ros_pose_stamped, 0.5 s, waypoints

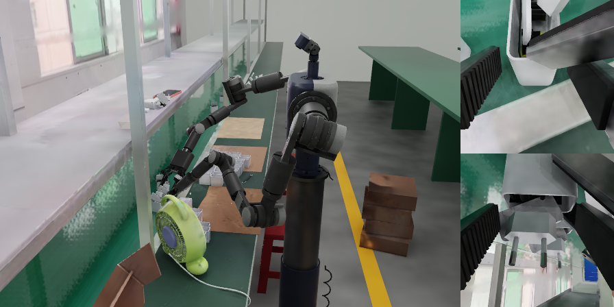R 612 16 69, 31 70 -64, -93 36 -5, 59. L 596 33 31, 66 -26 -71, -37 -93 -1, 52. Camera 84 1706 874, 13 -93 -34, -99 -14 0
right_pose: {position: {x: 0.6121, y: 0.0160, z: 0.0687}, orientation: {x: -0.520, y: 0.741, z: 0.220, w: 0.363}}
right_gripper: {position: 0.0590}
left_pose: {position: {x: 0.5958, y: 0.0326, z: 0.0311}, orientation: {x: 0.907, y: -0.177, z: 0.375, w: 0.069}}
left_gripper: {position: 0.0521}

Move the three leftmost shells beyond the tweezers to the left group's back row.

right_pose: {position: {x: 0.5600, y: -0.0763, z: 0.1840}, orientation: {x: -0.518, y: 0.742, z: 0.220, w: 0.365}}
right_gripper: {position: 0.0613}
left_pose: {position: {x: 0.5350, y: 0.0900, z: 0.1792}, orientation: {x: 0.963, y: -0.186, z: 0.190, w: 0.034}}
left_gripper: {position: 0.0545}
